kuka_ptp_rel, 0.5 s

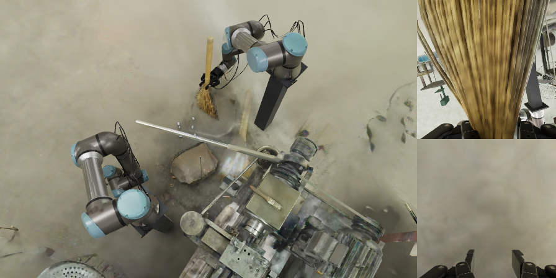R joints -111 27 81 -196 -103 119, -344 -442 147, 12 20 -97, -65 76 7, 52. L joints 242 40 30 -53 -33 -179, -419 319 279, 7 -98 16, 96 11 27, 47. Camera 335 -424 2389, -21 22 -95, 72 69 0

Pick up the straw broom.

R: GRIP(52.6)
L: PTP_REL {A1 0.19, A2 -9.65, A3 18.55, A4 -20.22, A5 1.51, A6 8.00}
L: GRIP(47.4)
